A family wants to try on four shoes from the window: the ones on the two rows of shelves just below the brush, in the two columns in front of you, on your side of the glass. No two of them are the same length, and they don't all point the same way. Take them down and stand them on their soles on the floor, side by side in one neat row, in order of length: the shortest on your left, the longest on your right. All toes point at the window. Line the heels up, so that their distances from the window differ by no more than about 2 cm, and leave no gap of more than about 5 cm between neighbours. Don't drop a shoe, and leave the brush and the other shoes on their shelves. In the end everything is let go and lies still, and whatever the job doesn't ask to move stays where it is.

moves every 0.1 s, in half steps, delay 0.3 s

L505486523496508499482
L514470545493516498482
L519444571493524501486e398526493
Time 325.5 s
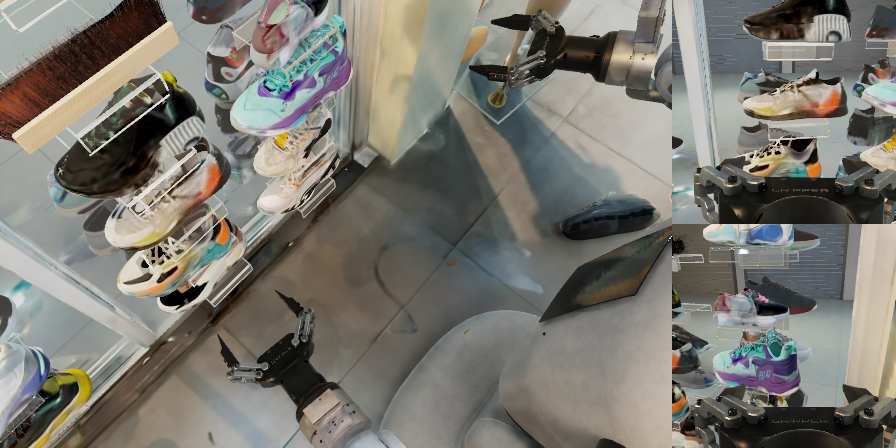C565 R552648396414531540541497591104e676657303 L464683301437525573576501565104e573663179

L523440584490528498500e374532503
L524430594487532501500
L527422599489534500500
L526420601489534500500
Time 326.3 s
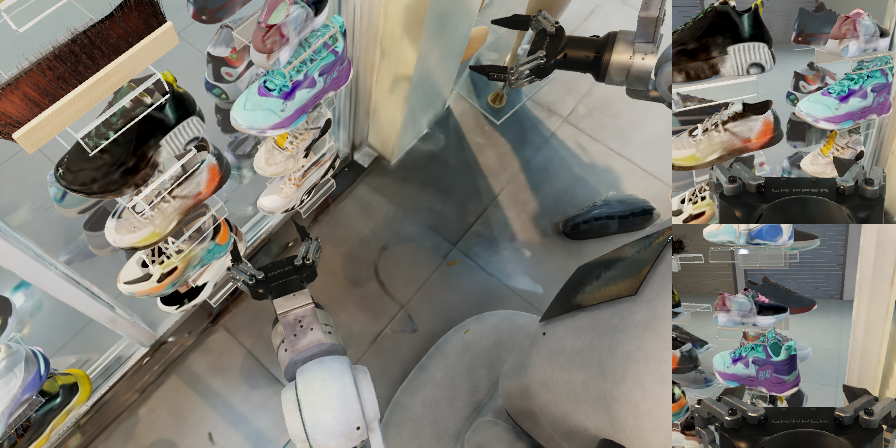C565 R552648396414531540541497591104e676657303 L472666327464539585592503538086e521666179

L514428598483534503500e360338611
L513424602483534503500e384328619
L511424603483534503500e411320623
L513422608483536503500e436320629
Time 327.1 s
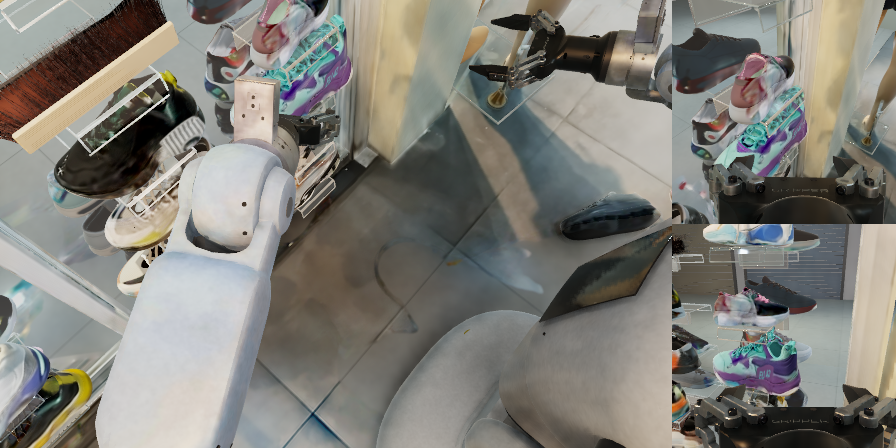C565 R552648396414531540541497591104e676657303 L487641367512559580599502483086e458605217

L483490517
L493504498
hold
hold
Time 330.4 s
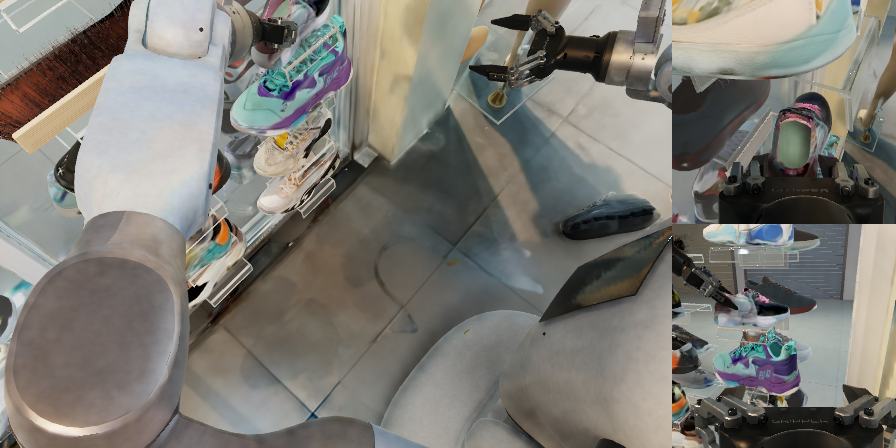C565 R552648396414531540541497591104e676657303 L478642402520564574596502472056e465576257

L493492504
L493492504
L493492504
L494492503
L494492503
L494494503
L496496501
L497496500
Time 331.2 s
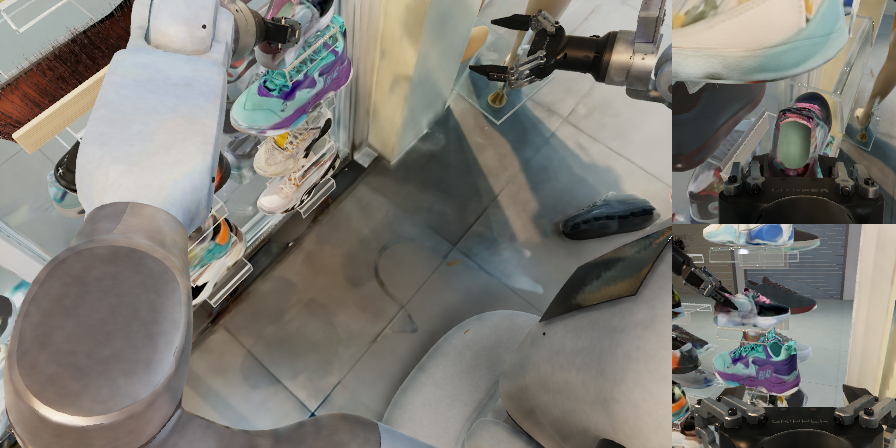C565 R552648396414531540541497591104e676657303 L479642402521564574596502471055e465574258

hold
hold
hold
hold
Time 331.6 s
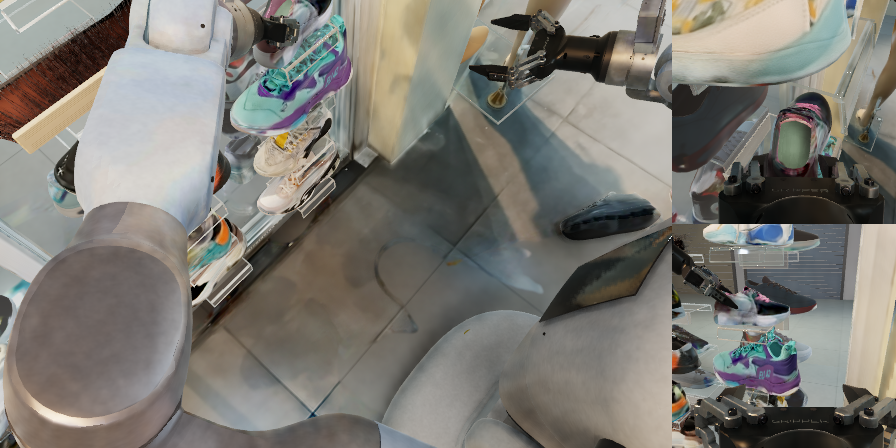C565 R552648396414531540541497591104e676657303 L479642402521564574596502472055e465574257

L517494486
L533490471
L551488458
L559490454
L563496450
L563500450e499476465
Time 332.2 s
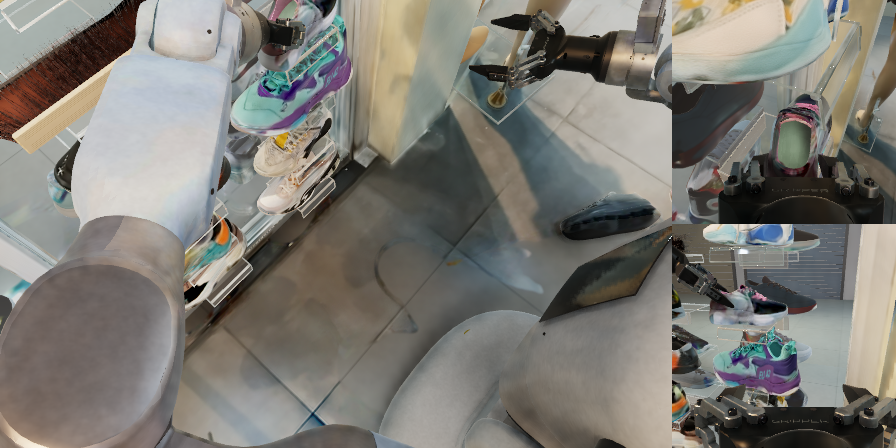C565 R552648396414531540541497591104e676657303 L481640399520564574596502473055e465573254

L561510448e500476466
L554518447497500500490
L545536445494494497490
L539546448494492497490
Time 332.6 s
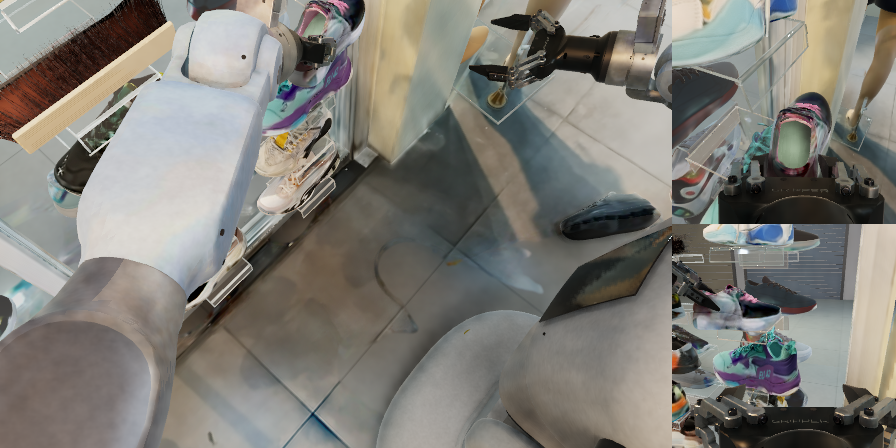C565 R552648396414531540541497591104e676657303 L493638389520563575596502472055e463570246

L529560452493490498490
L520570455492488497490
L512574461493488496490
L506574463493488496490
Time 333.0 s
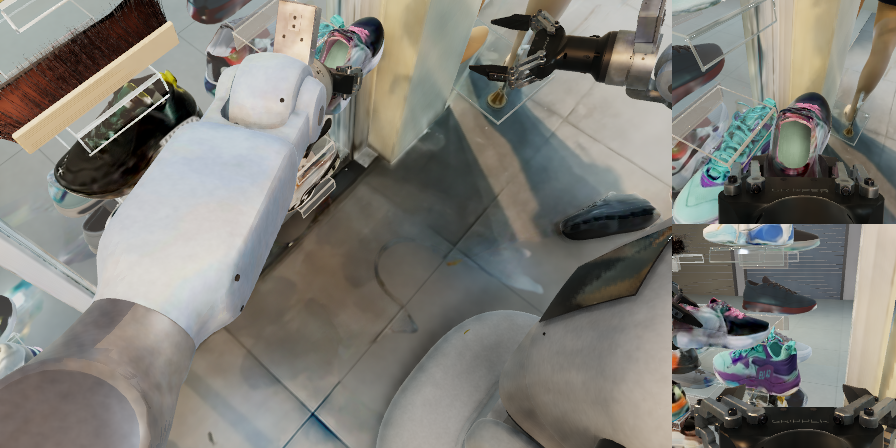C565 R552648396414531540541497591104e676657303 L500644380517565574597500478055e462570240

L505576465490486496490
L506574466490486496490
L506574466492486497490
L508576465493486496490
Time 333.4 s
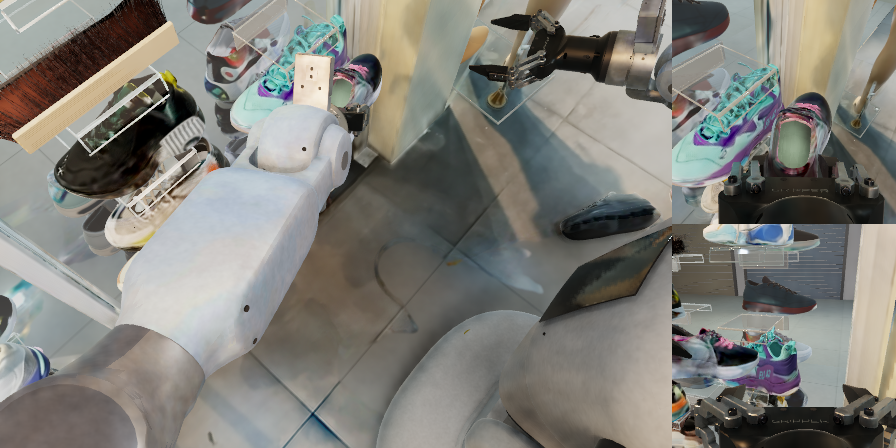C565 R552648396414531540541497591104e676657303 L501657373511568573599497488055e461574239

L509576463493488496490
L506576463490486496490
L505576465490486496490e492554500
L509574466492488497490e492560500
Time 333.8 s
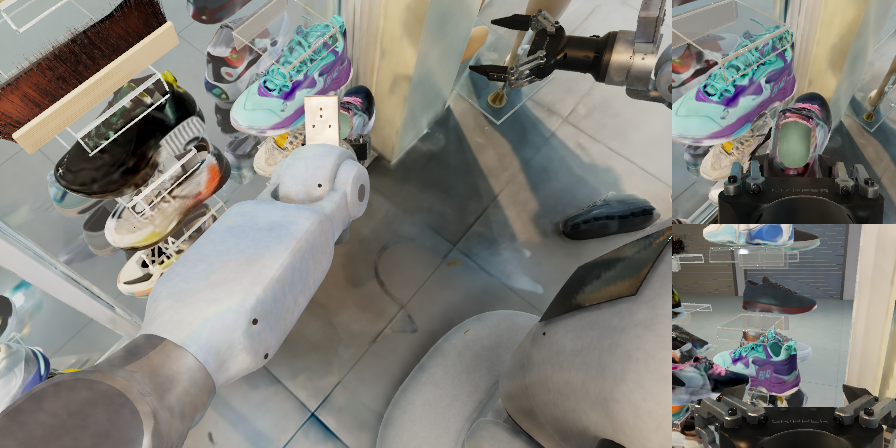C565 R552648396414531540541497591104e676657303 L501671368505571571600495499055e459580240

L509572466493486496490
L509568469493486496490
L509574466493486496490
L510576465493488496490
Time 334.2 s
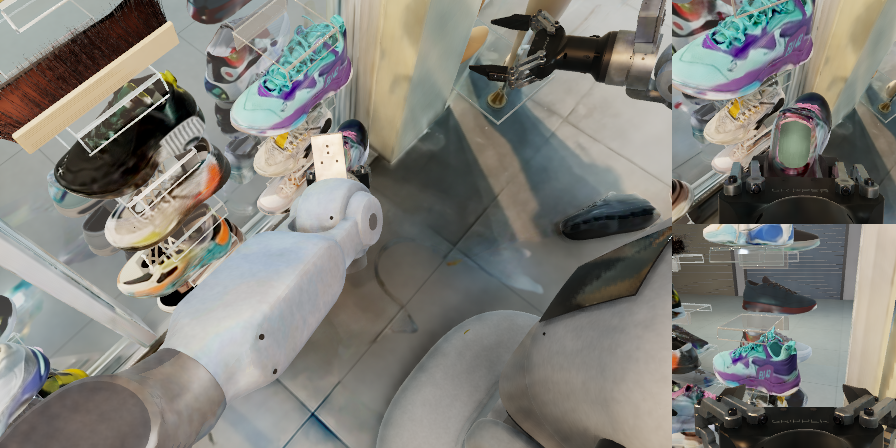C565 R552648396414531540541497591104e676657303 L501685361498574567599493510055e458589240

L509576463492488497490
L508574465492486497490e503558500
L506574466493486496490e503562497
L507572468493486496490
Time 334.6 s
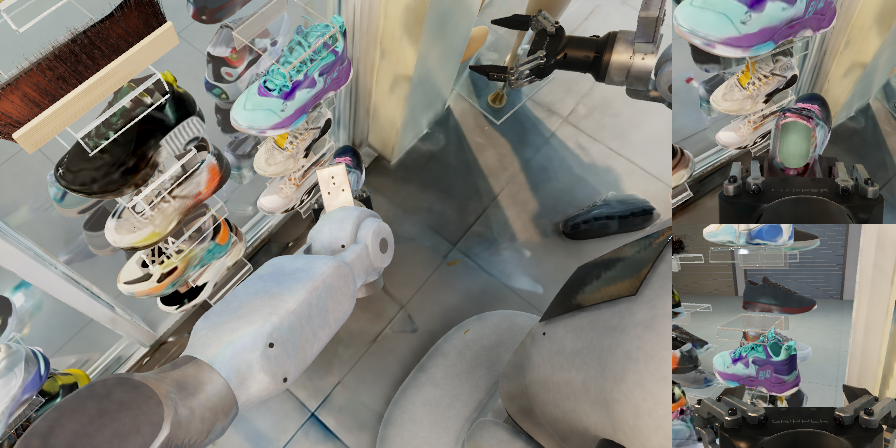C565 R552648396414531540541497591104e676657303 L501698355493577564597491521055e458597241

L503570469493486496490
L509574466492486494490
L506574463492486497490
L508574465492488497490e511558494
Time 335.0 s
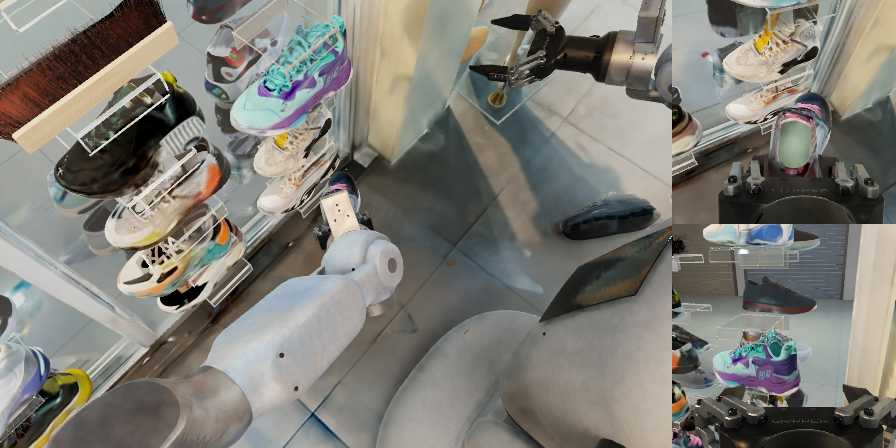C565 R552648396414531540541497591104e676657303 L501711349488580559594490532055e459607242

L508574465492488497490e513562490
L506572466493486496490
L505570470493486496490
L507570470493486496490
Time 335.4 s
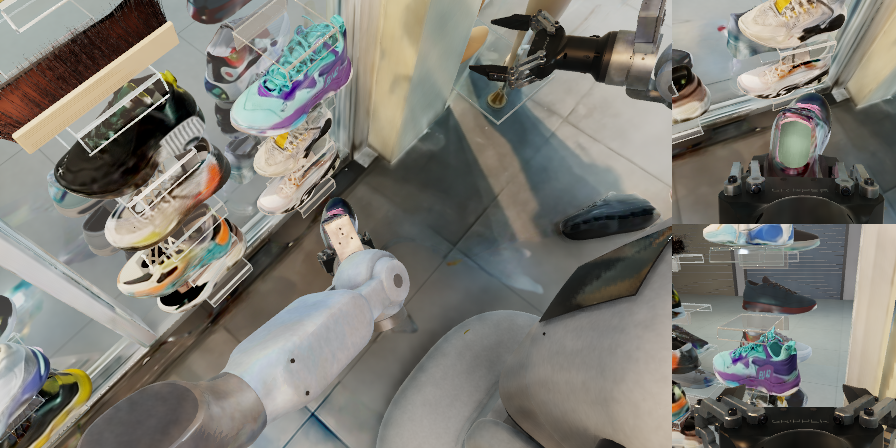C565 R552648396414531540541497591104e676657303 L501725343484583553590489543055e461616242

L506572466492486497490
L508572465492486497490
L508572465492486497490e523556489
L508574465493486496490e524558485
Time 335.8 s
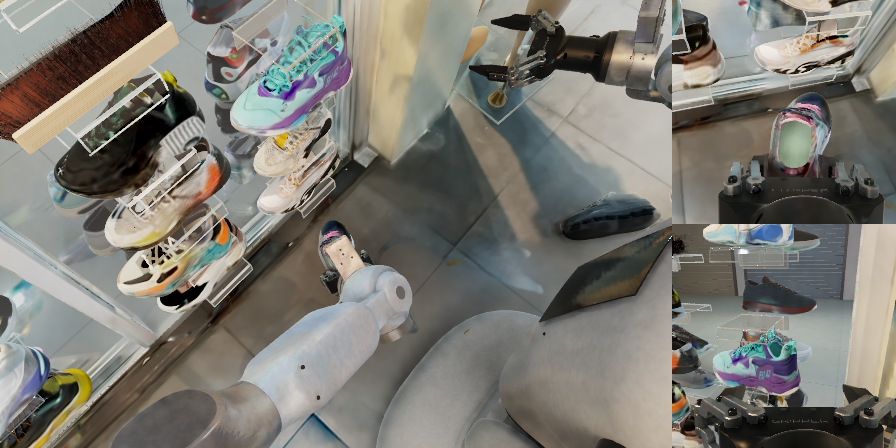C565 R552648396414531540541497591104e676657303 L500736338481585549585489552055e463625242

L507572468493486496490
L506570469494486497490
L509568472494488497490
L507570468493488496490
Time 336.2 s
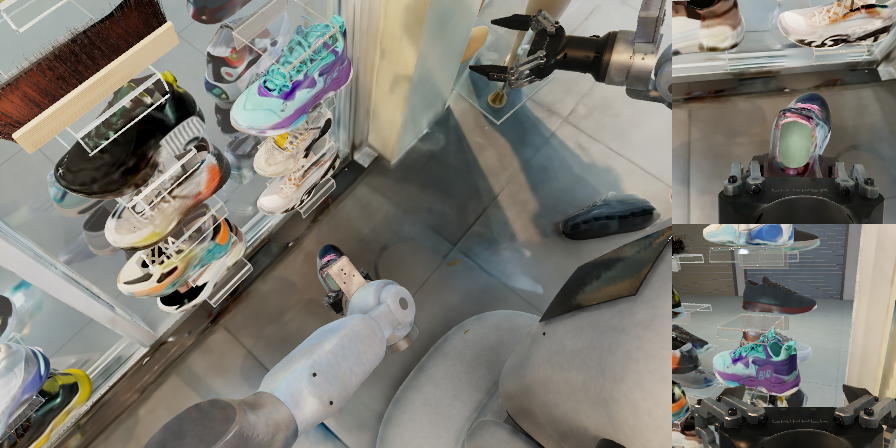C565 R552648396414531540541497591104e676657303 L501750331478588542578490561055e467635241

L506572469493486496490e531550489
L506572469493484496490e534552486
L507552476494490497490
L509552477494490497490
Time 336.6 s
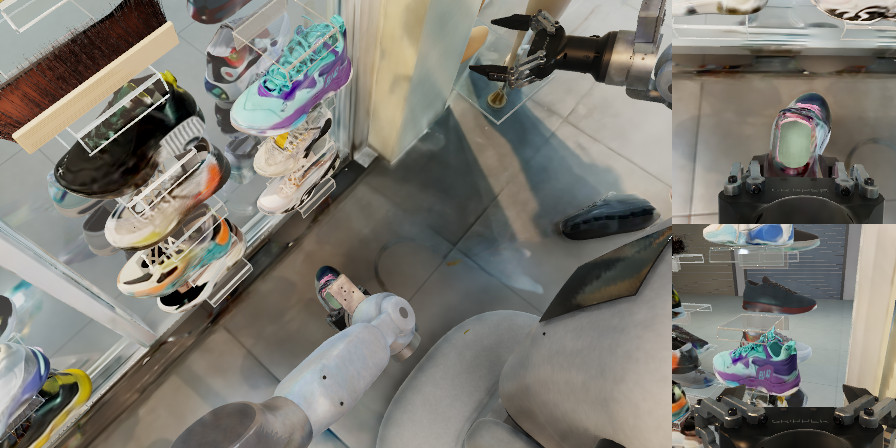C565 R552648396414531540541497591104e676657303 L500765324476591535570492571055e472643240

L507560476494488497490
L510572468493486496490
L506548477496492499490
L506546480497492497490e527532490
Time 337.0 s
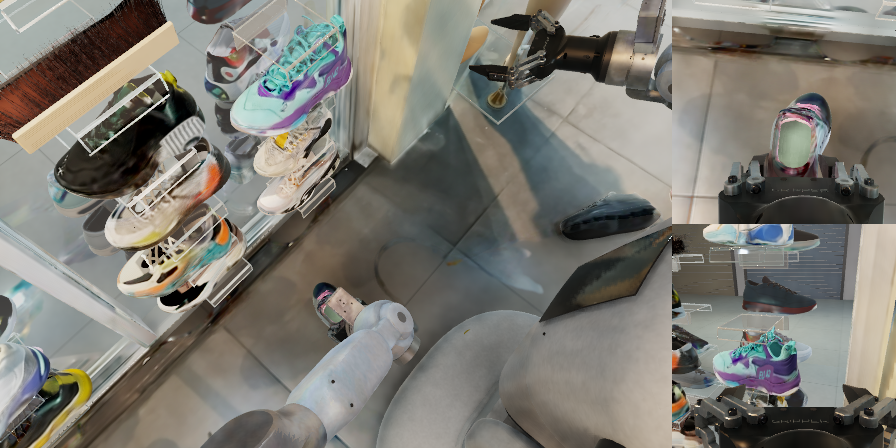C565 R552648396414531540541497591104e676657303 L500776319474592529563493578055e477651239

L507556479496488496490e535538491
L509568466493486496490
L509550477494492497490
L506542483496494499490
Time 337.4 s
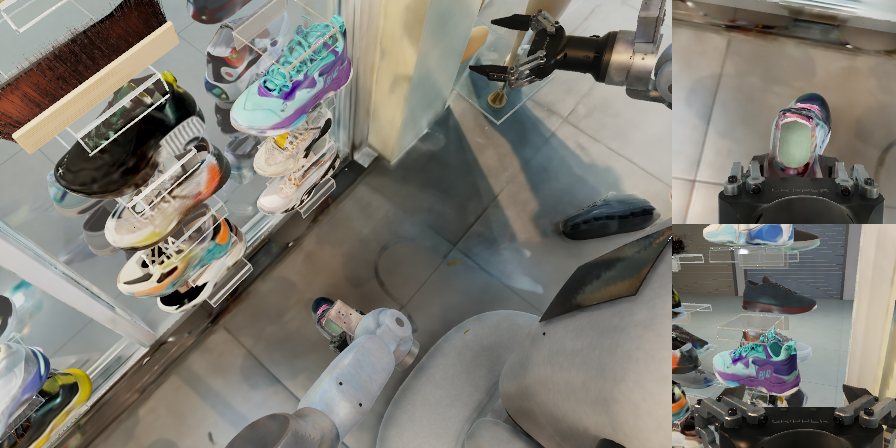C565 R552648396414531540541497591104e676657303 L500787315474594524556495583055e482657239

L506538486497494497490
L509536483497494497490
L507530485496494499490
L509524492
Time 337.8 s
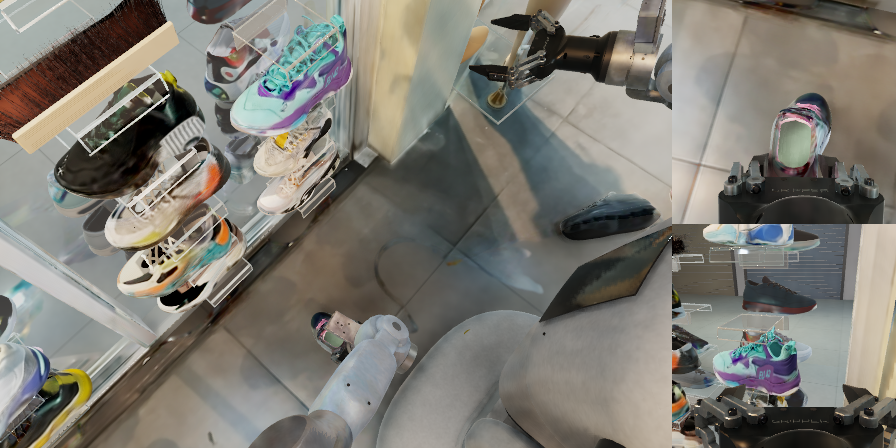C565 R552648396414531540541497591104e676657303 L500797310474595518549497587055e487662239

L509520494499498499490e518516493
L507518493e519514490
L509516492499498499490
L510516493499498499490
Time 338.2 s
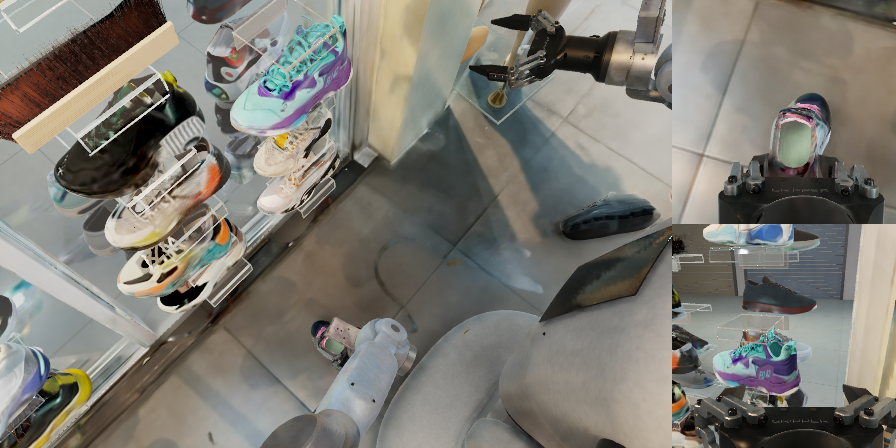C565 R552648396414531540541497591104e676657303 L500802308474595515545498589055e491665239

L510516496
L509512497
L509506497
L508502500
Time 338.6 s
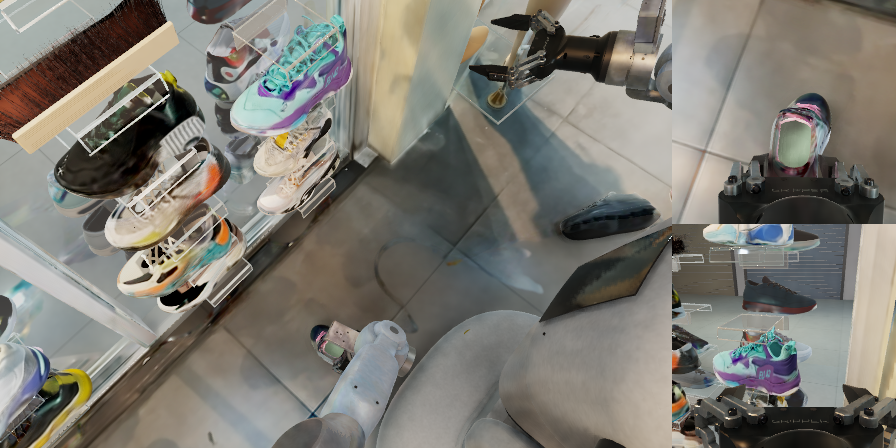C565 R552648396414531540541497591104e676657303 L500805306474596514543499590055e493667238

L510502502
L510502502
L510502502
L508502500
L506500500
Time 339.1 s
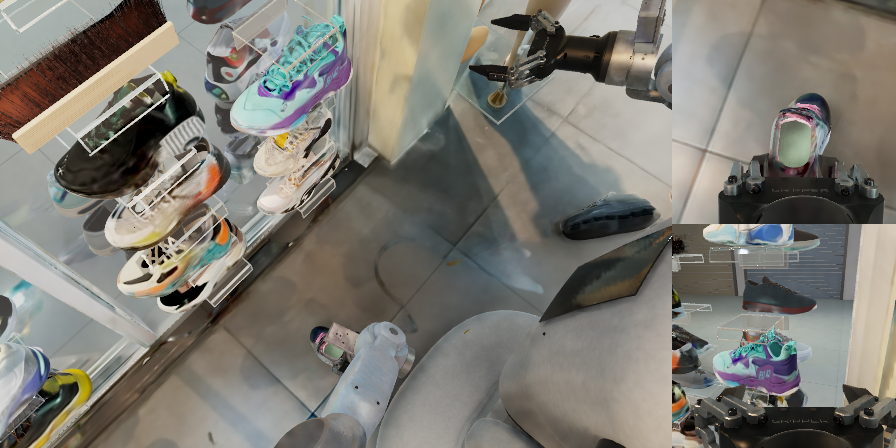C565 R552648396414531540541497591104e676657303 L500806305474596513543499590055e494667238

hold
hold
hold
hold
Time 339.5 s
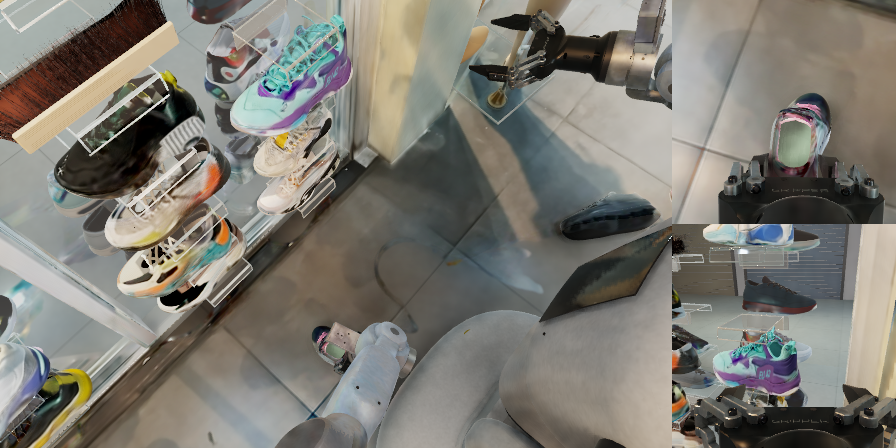C565 R552648396414531540541497591104e676657303 L501806306474596514543499590055e495667238

L513528493497502497490
L526554486496506493490
L520544483494506494490
L517536475
L526534481
L534536481e543526492
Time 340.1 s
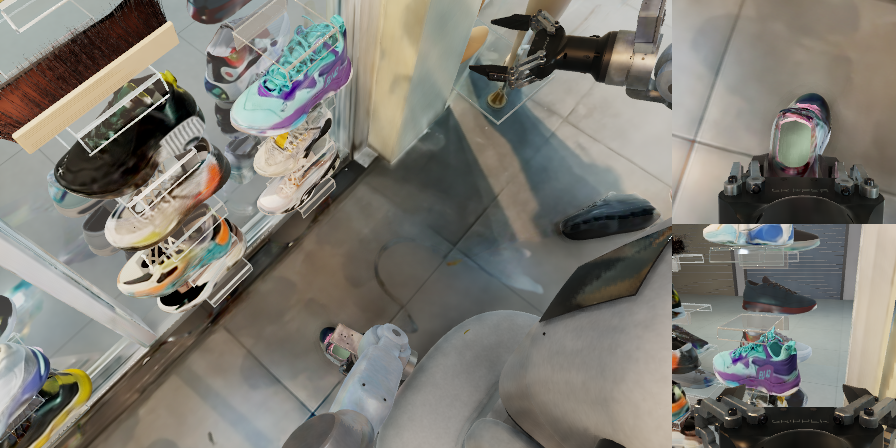C565 R552648396414531540541497591104e676657303 L505812305478597513547498588055e498669240

L517522483e528518489
L514518486
L514520486
L514522486
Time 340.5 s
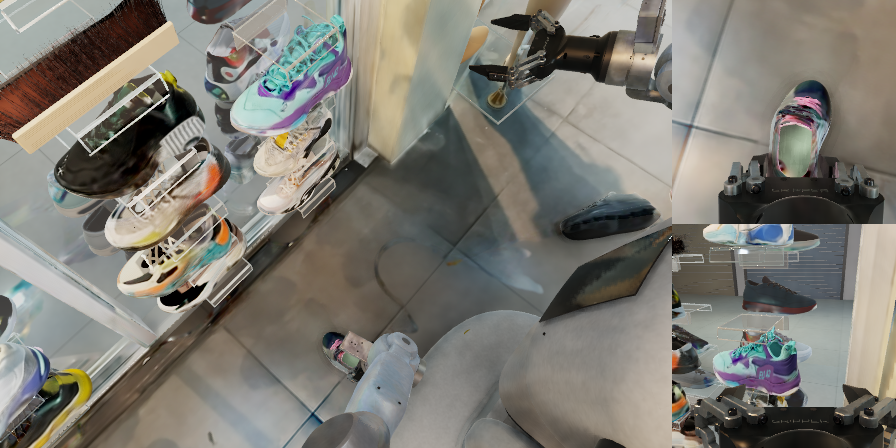C565 R552648396414531540541497591104e676657303 L510818302478597513548499588056e504673241

L511518486
L510514487
L510514487
L510514487
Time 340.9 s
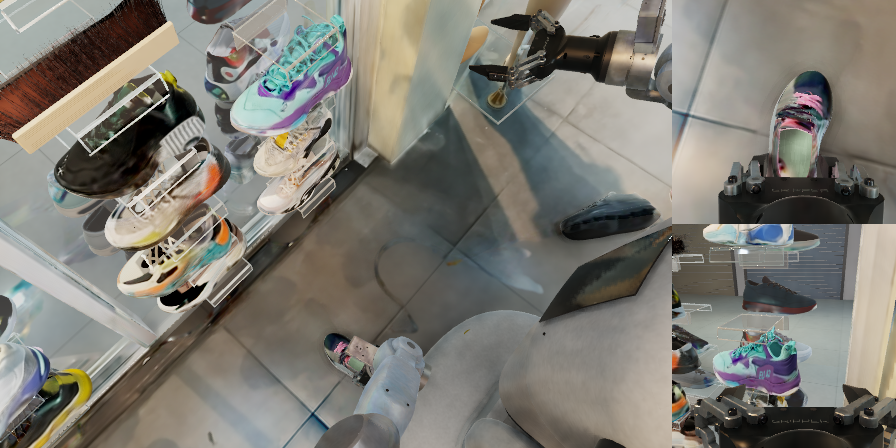C565 R552648396414531540541497591104e676657303 L513821301478597513547499588055e508675241

L511514486
L510512487
L507508487e513508490
L503504492e510506490
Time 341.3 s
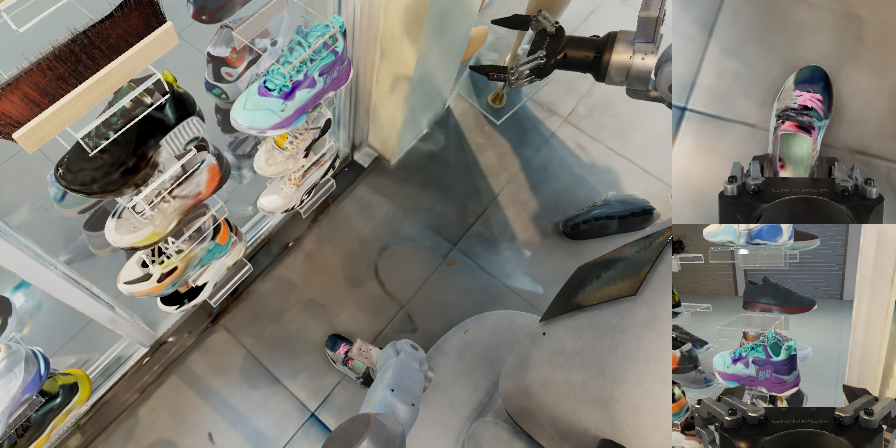C565 R552648396414531540541497591104e676657303 L515823300478597513547499588055e510676241

L502504493
L500502494
L499502493
L500502494
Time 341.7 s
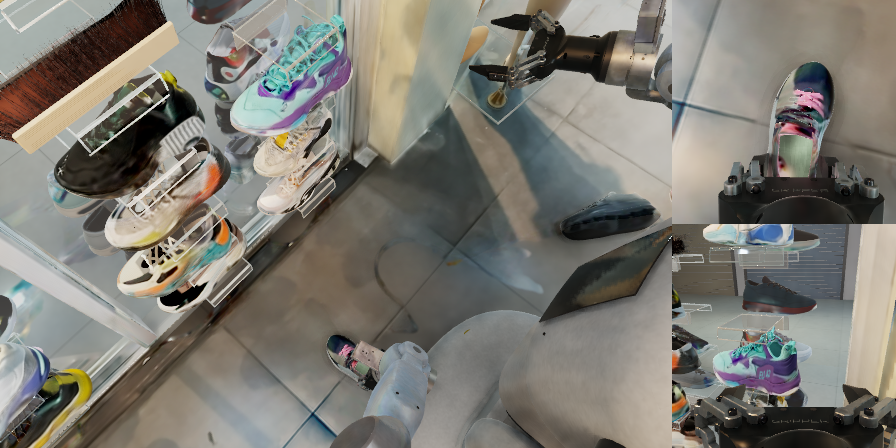C565 R552648396414531540541497591104e676657303 L516824300478597513547499588055e512677240

L500502494
L499500496
hold
hold
hold
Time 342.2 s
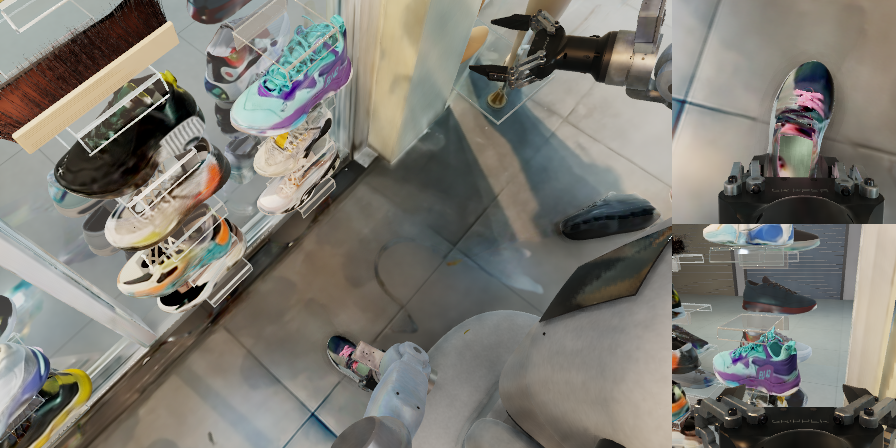C565 R552648396414531540541497591104e676657303 L516824299478597513547499588055e513677240

hold
hold
R476502512500494497500 L500500503501500501522
R453506526502490493500 L500500503501500501522
R439506537503486492500e510470627 L501500501500500500520
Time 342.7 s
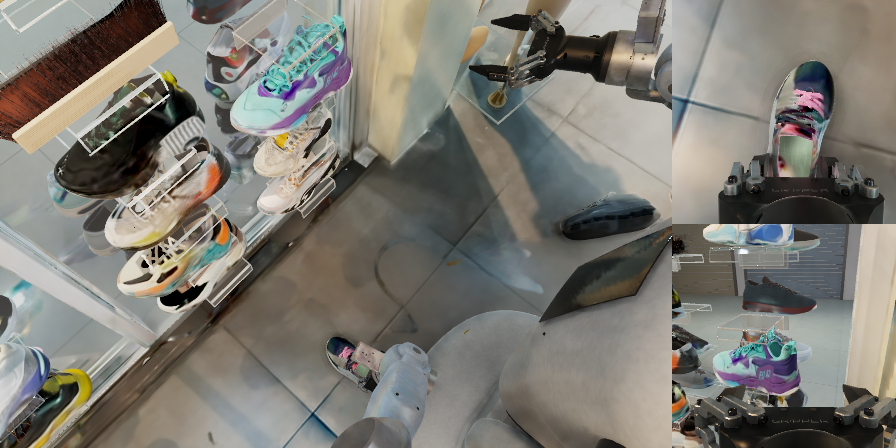C565 R552648396414531540541497591104e676657303 L516824298478597512547500588055e512677240

R436506537503484492500e515452636 L501500501500500500507
R446510533502486490500
R446510533502484490500 L499482501
R439510535502480487500e491426629 L496464501
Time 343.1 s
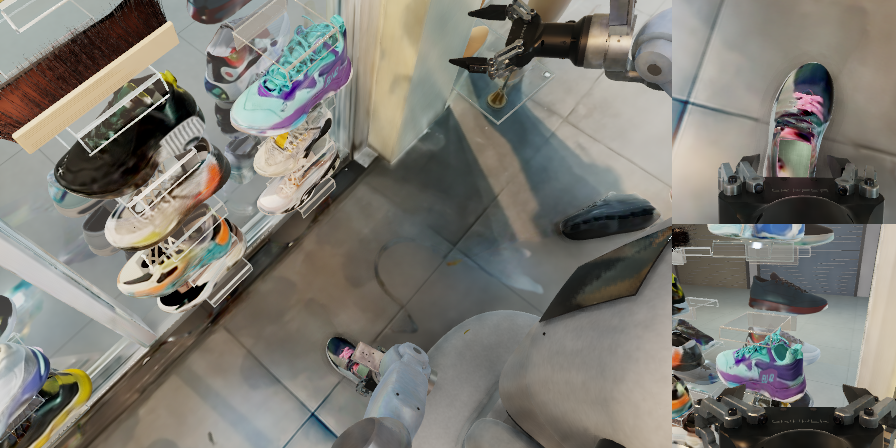C565 R543649401412535533533495594104e676654322 L516824299478597512547499588075e512677240

R439508537503480486500e491404634 L497454506
R449512536504480484500 L497442506
R453512529503478486500 L496430504501502496500e453480451
R460506525503480489500e472410586 L494436503e461482451
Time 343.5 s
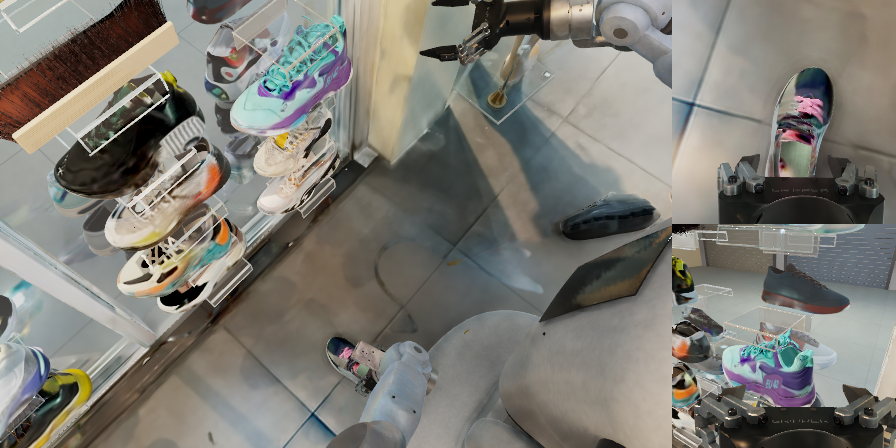C565 R530650407411541522520492598104e675643346 L515820298477597512546500589075e508675237

R469504522503482489500e471418573 L490440490506500492500
R474508519504482484500 L489440477506502489500
R471506517503480486500 L474438464504502487500
R481498512503488494500 L487460484503502492500
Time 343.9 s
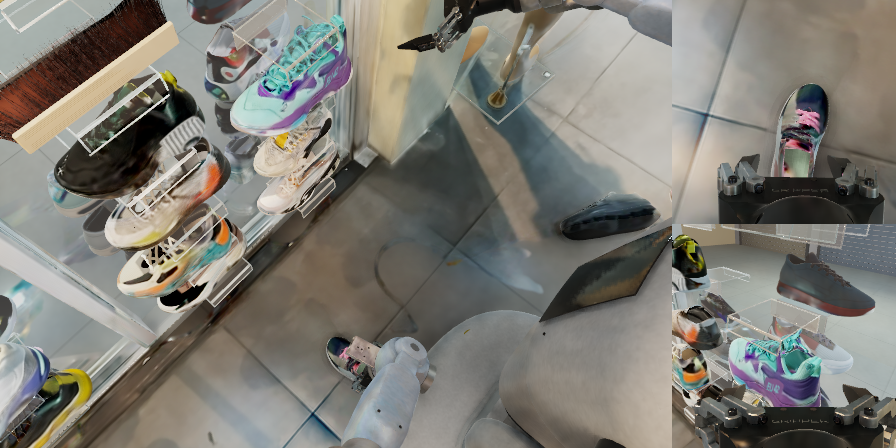C565 R521652411413549509504489599104e669627366 L514808298479597513547499588075e500671229

R487498510503488494500e473490524 L486464480504502490500
R487504501503482489500e463490528 L485458467506504486500
R483498508503480489500 L464450451506502486500
R487496507500488494500 L481466474504502490500e481468449
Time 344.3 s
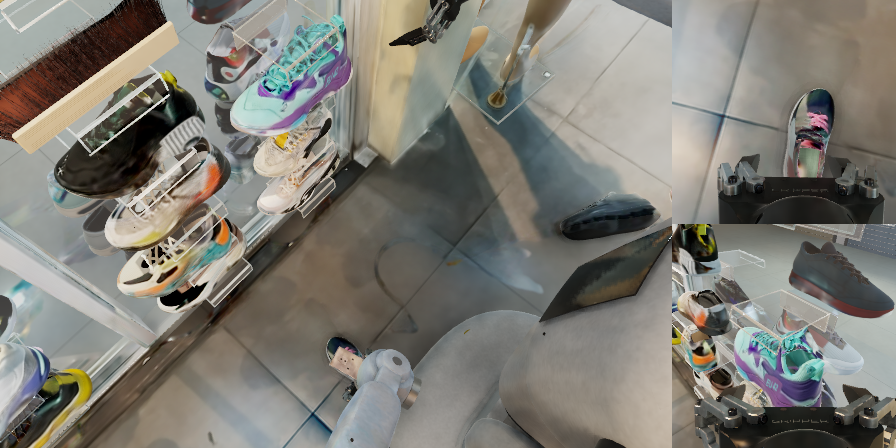C565 R517654412417556499490487599104e661624374 L510799292486598515548493588075e490664218

R493500504502490493500 L485466476504502490500e485468450
R494504497503484489500 L485458464506502486500
R490500496502480487500 L468452447504502484500
R493498501502488493500e473484518 L479466473504502490500
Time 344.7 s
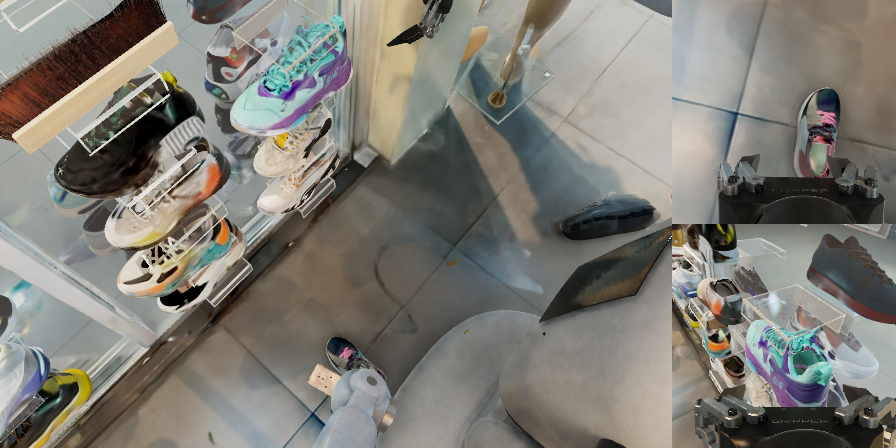C565 R515654413421560491479486597104e655624378 L505792285494598518549487587075e485657208

R494498503502488493500e476482518 L480466477504502490500
R500504497503482489500 L483458466506504486500
R494498497502482490500 L465458456504502490500
R496498499502488493500 L478468471503500492500
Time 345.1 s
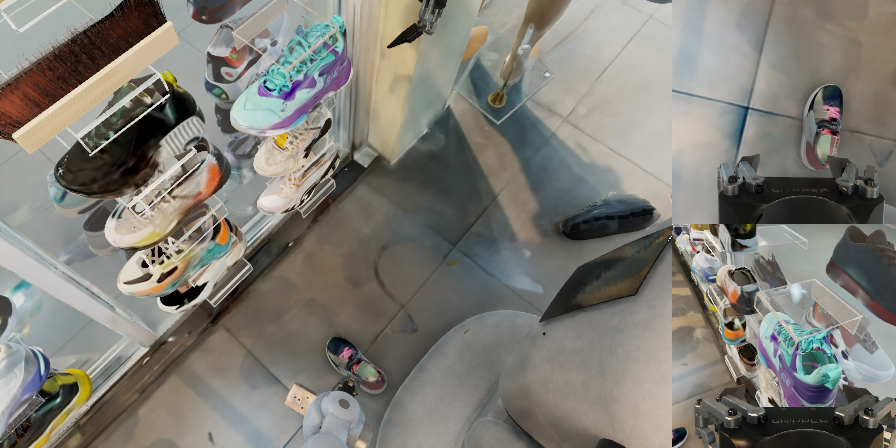C565 R514655411428567483466487593104e647623382 L502784278505598521548479585075e480647197

R496498499502490493500 L489474483503502492500
R497500497502488493500 L486476483504502493500
R494500497501488496500 L485480481503500494500e503480475
R497500500501492496500e486476511 L489484483501500496500e505486479
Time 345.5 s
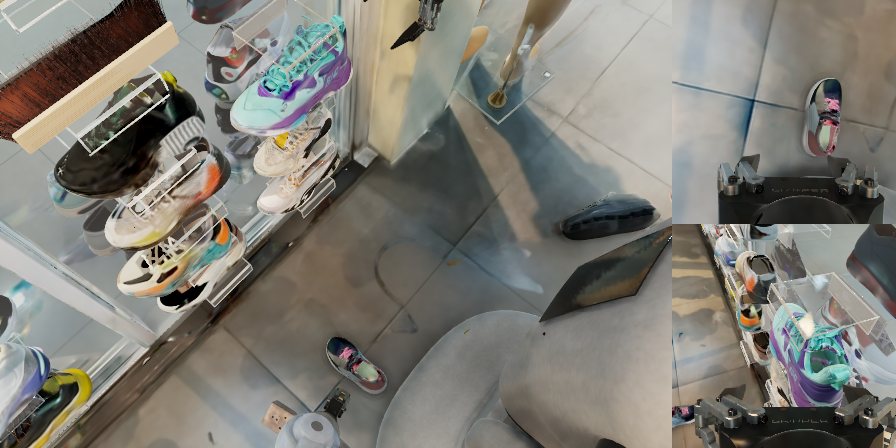C565 R514656410435572476455488588104e641621385 L498777271513596524548473583075e478639189

R499500499501494496500e491472511 L494486489
R500500503501494496500 L494488489501502496500
R501500501500494497500 L496488490
R499500499500496497500 L489490491500500497500
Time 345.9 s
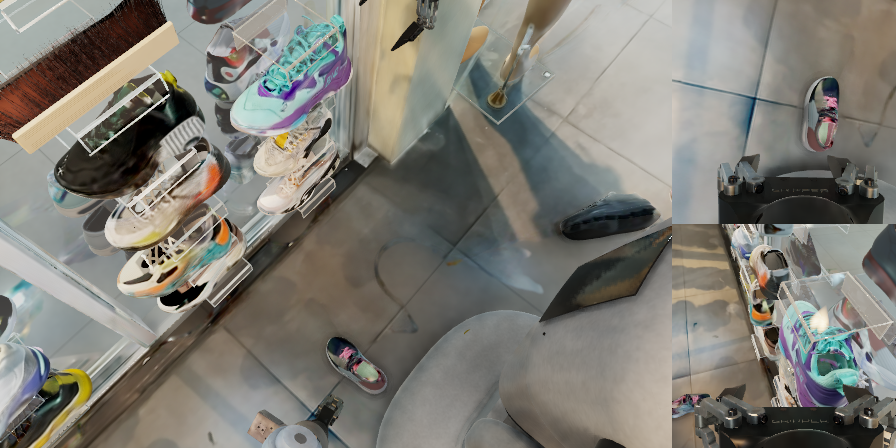C565 R513656409439574472448490585104e637619387 L496774268516595525547470583075e478635186

R497502494502488493500 L494494494
R496502490502478487500e453468518 L496498501
R494500497503486492500e466470514
R498496507
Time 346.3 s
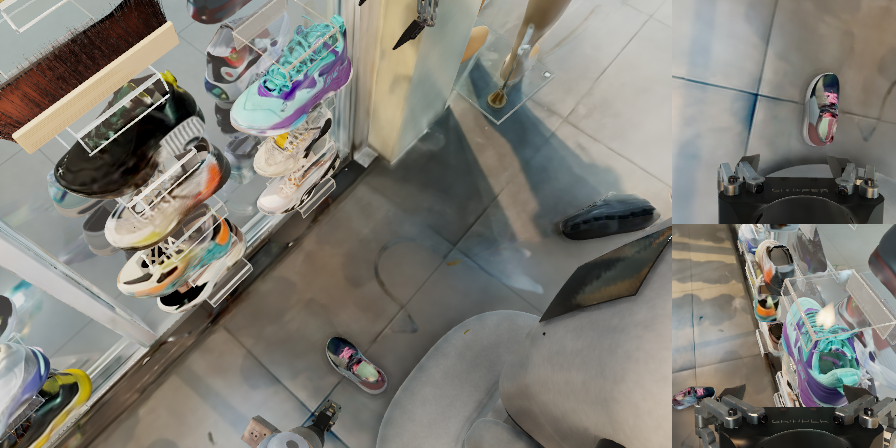C565 R514656409444577470444491582104e634616388 L495771265519595525547468582075e478633184

R501500504
hold
hold
R483502517
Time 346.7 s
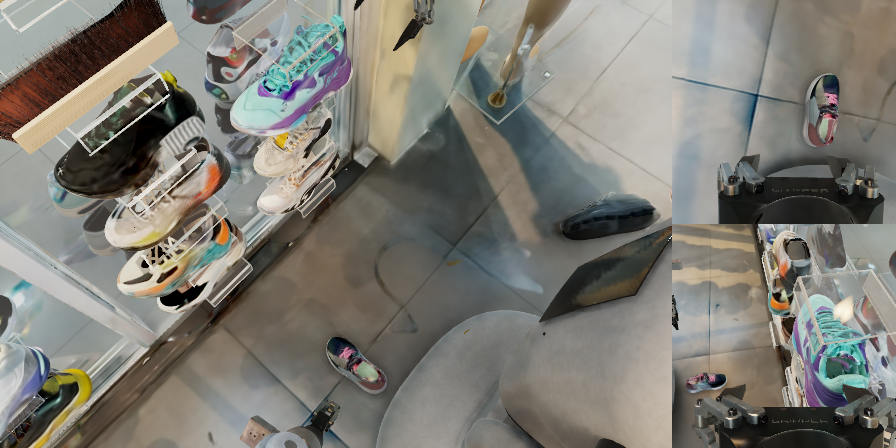C565 R513657408450580466437493577104e629613390 L495771265519595525547468582075e478633184

R463504531
R450504538
R447506543499502499500
R449514536e433478506
R450524523e442478503
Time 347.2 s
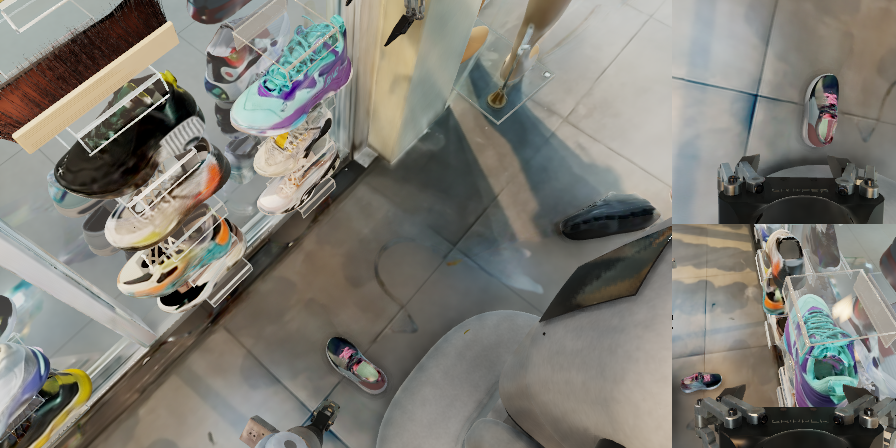C565 R508657412450580467437492577104e623613391 L495771266519595526547468582075e478633184

R463536511
R469540494
R482528490
R487528487
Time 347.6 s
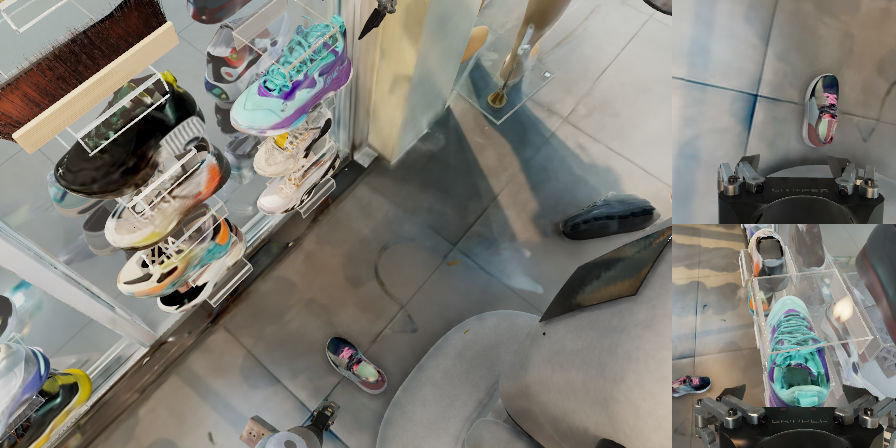C565 R498661417450580467437493578104e611610392 L495771266519595526547468582075e478633184

R485524490e493496501
R483526486e492494500
R490520493
R490512493
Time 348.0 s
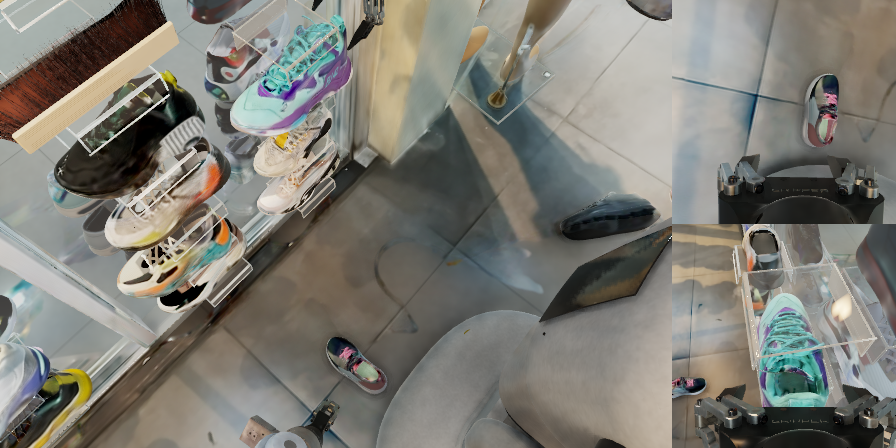C565 R494666416450580467438493578104e608612392 L495771266519595526547468582075e478633184

R490512493
R492516491
R492518491
R494514494e496492501
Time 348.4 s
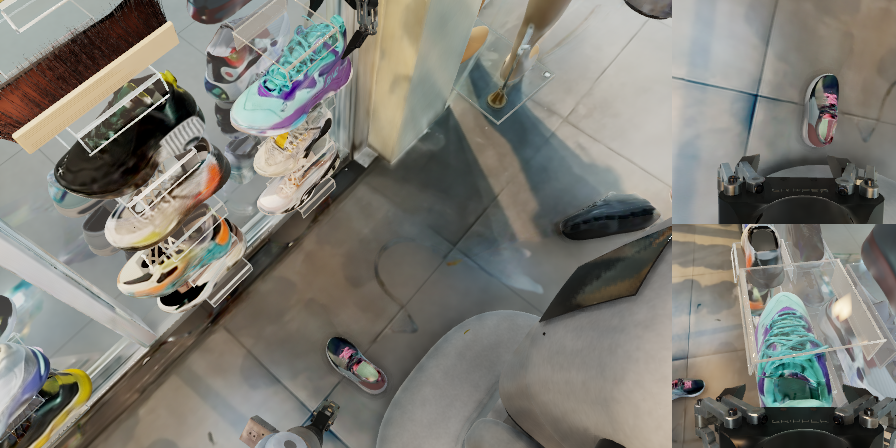C565 R492669415450580467438493578104e606611392 L495771266519595526547468582075e478633184

R497508494500500497460e499490501
R500502500501500499460
R499498499500500500460
R499498496500500500460
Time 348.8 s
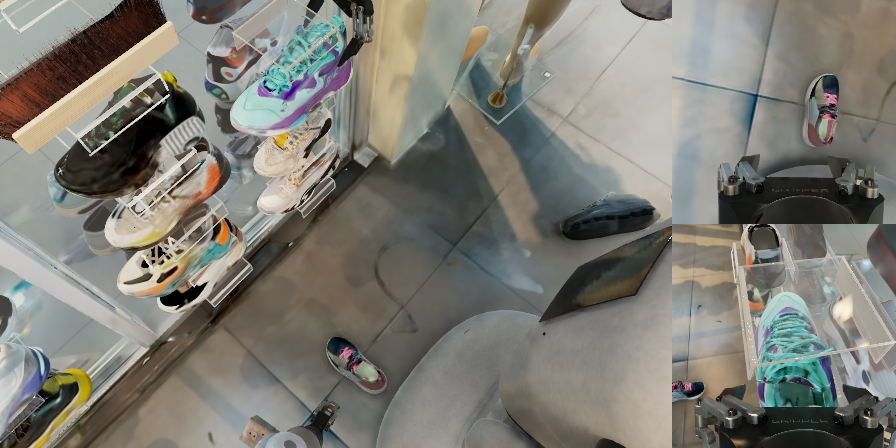C565 R490672413450580467438493578100e605612392 L495771266519595526547468582075e478633184

R497498497500500500460
R497500497500498500460
R499496499
R499494499
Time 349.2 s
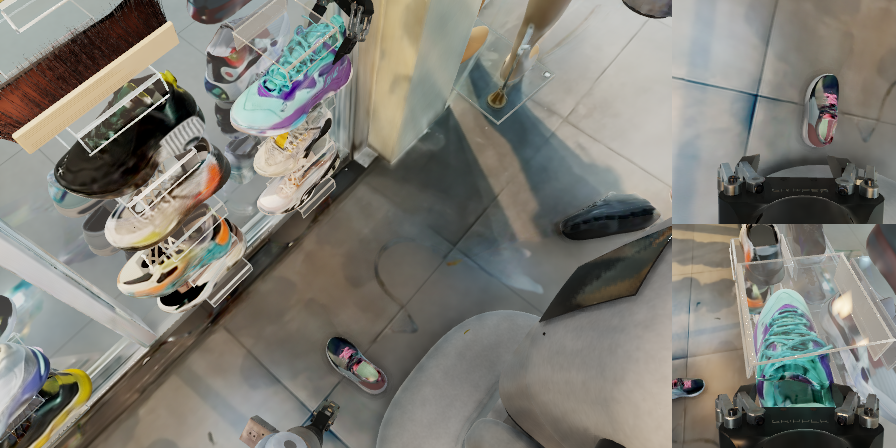C565 R491672414451581468438493578078e605611392 L495771266519595526547468582075e478633184

R499494499
R499494499
R499494499
R499494499
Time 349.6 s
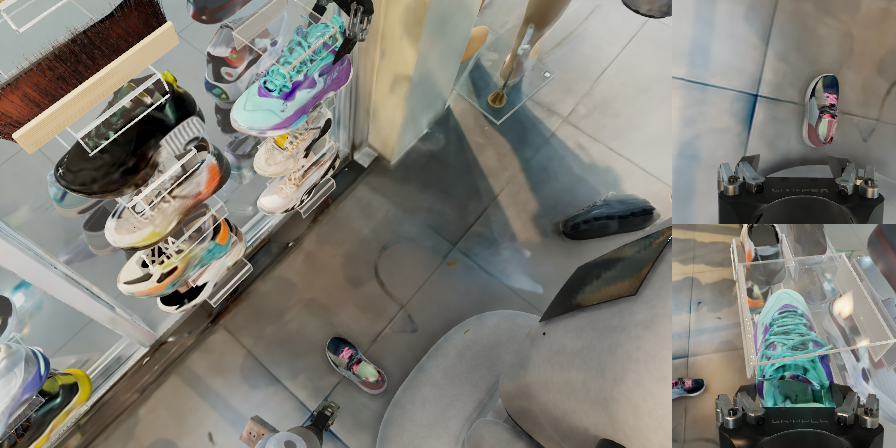C565 R491672413451581467437493578078e605611392 L495771266519595526547468582075e478633184

R499496501
hold
hold
hold
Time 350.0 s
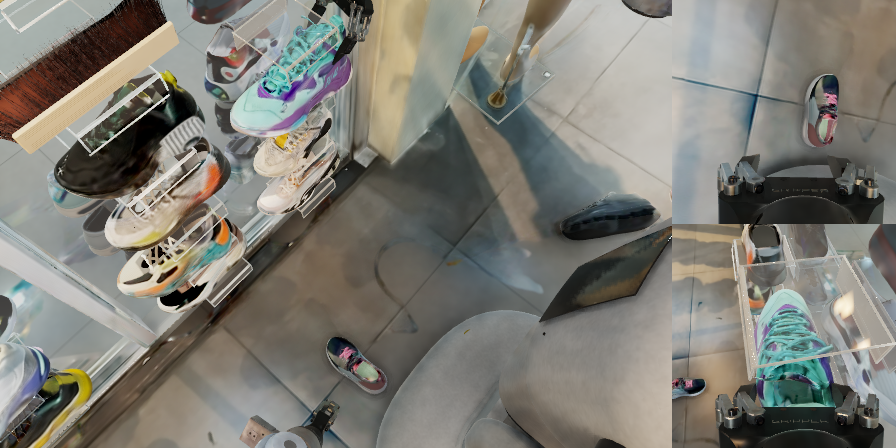C565 R490672413451581467437493578078e605611392 L495771266519595526547468582075e478633184

hold
R521494507
R542490515
R562488521
R566488514
R568494492
R568500475
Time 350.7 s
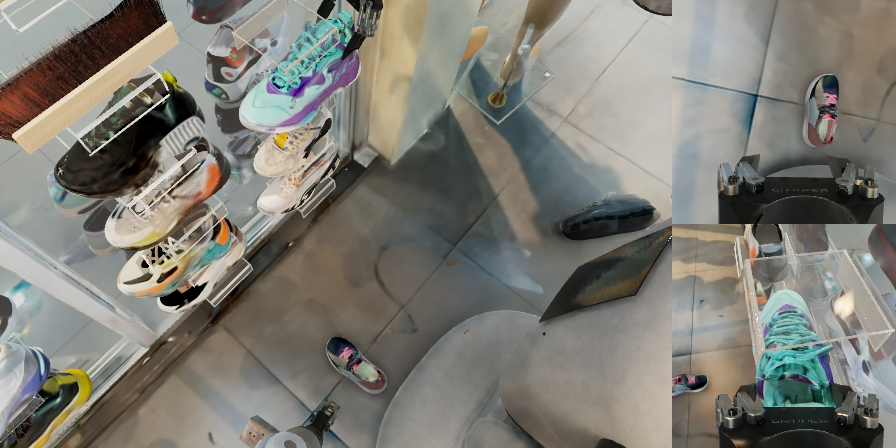C565 R496670415451581467437493578078e610610392 L495771266519595526547468582075e478633184

R564502463
R563502458
R561504457
R563506458
